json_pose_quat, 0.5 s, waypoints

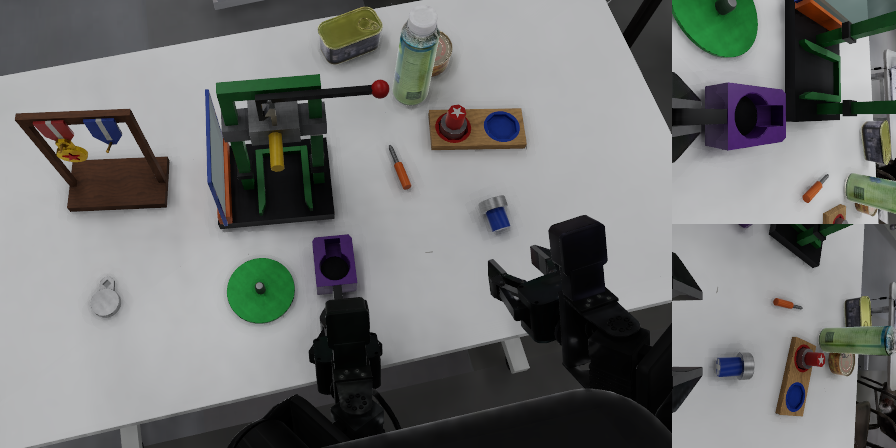R 376 -236 117, 75 13 -65, 17 -98 0, 52. L 373 -12 26, 81 -4 -58, -5 -100 -1, 12. Camera 136 32 900, 39 -6 -92, -16 -99 0
{"right": {"position": [0.376, -0.236, 0.117], "rotation": [0.035, -0.904, -0.079, -0.418], "gripper": 0.052}, "left": {"position": [0.373, -0.012, 0.026], "rotation": [0.009, 0.889, -0.026, 0.456], "gripper": 0.012}}

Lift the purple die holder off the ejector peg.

{"left": {"position": [0.374, -0.012, 0.027], "rotation": [0.012, 0.888, -0.028, 0.458], "gripper": 0.037}}
